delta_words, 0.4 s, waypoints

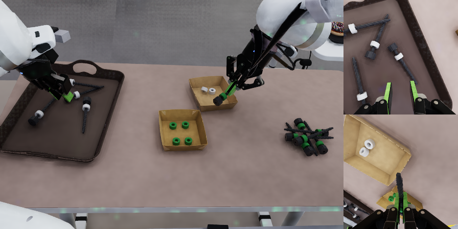R 220 602 778, -38 92 -8, 69 23 -69, 8. L -254 604 713, 35 90 24, 87 -23 -43, 35. Camera 709, 5 67 74, 100 -8 0

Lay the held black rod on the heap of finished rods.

R right 116 down 16 near 37 tipnear 8 cw 2 close 8 L left 95 down 13 near 26 tipaway 3 ccw 11 tipleft 13 close 1
